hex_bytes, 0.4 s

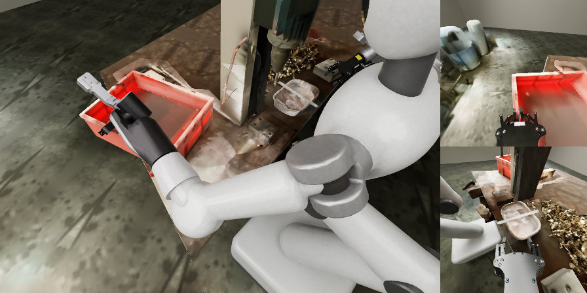R 484 668 858, -78 57 -26, -34 -4 94, 61. L -397 664 576, -64 68 36, 47 -2 88, 10. Camera 788, 0 81 59, 100 0 0

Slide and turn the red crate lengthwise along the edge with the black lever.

8008008008008008001CB73770572F8A37F2745FFF
